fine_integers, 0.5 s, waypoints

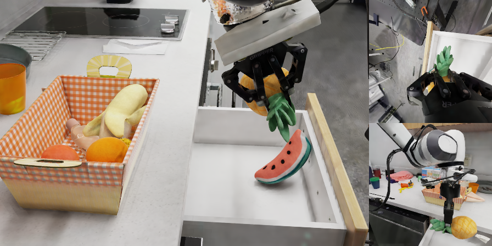R 401 -262 272, -34 -18 -92, 82 42 -39, 28. Camera 299 403 607, 32 -81 -49, -93 -37 0
40066,-26166,27226,-15118,-24699,5037,2825

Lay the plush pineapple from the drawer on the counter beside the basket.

58142,-39986,30116,-6234,-29080,6733,0
